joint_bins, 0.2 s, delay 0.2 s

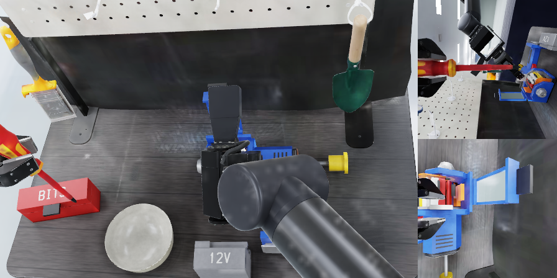R joints -37 -18 57 -72 -78 33 -49, 547 -63 109, 58 3 -81, 4 -100 0, 29. L joints -60 75 -101 -102 -108 26 32, 432 190 333, 40 -91 -14, 90 42 -13, 24. Camera 154 -200 856, 49 23 -84, 12 -97 -19

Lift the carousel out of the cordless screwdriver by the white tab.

128 128 128 128 128 129 129 0 128 128 128 128 128 128 128 0
